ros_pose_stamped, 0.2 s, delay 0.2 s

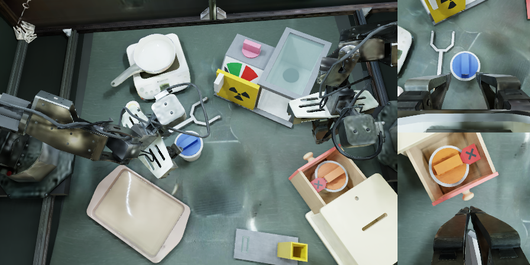R -20 -208 141, -39 -2 -92, -9 100 2, 0. L -4 100 119, 29 -45 -85, -85 -53 -1, 38. Camera -222 9 732, 36 5 -93, -3 -100 -7
right_pose: {position: {x: -0.0203, y: -0.2083, z: 0.1413}, orientation: {x: 0.049, y: -0.979, z: -0.002, w: 0.199}}
right_gripper: {position: 0.0000}
left_pose: {position: {x: -0.0039, y: 0.1001, z: 0.1188}, orientation: {x: 0.839, y: -0.468, z: 0.246, w: 0.129}}
left_gripper: {position: 0.0382}

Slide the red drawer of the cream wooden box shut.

right_pose: {position: {x: -0.0179, y: -0.1987, z: 0.0721}, orientation: {x: 0.240, y: -0.953, z: 0.058, w: 0.177}}
left_pose: {position: {x: -0.0048, y: 0.0971, z: 0.1159}, orientation: {x: 0.840, y: -0.468, z: 0.241, w: 0.132}}
left_gripper: {position: 0.0374}
